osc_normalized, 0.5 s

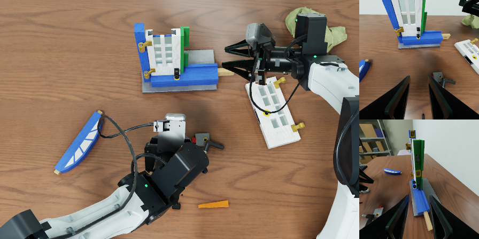R 461 -76 147, 20 95 -25, 98 -21 -3, 37. L 285 51 100, 78 -8 -62, -7 -100 3, 33. Camera 34 36 901, 34 0 -94, 0 -100 0

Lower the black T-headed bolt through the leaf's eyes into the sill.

[-0.002, -0.001, 0.000, 0.005, 0.000, -0.004, 0.17, -0.312, -0.050, -0.116, 0.056, 0.197, -0.013, 0.28]
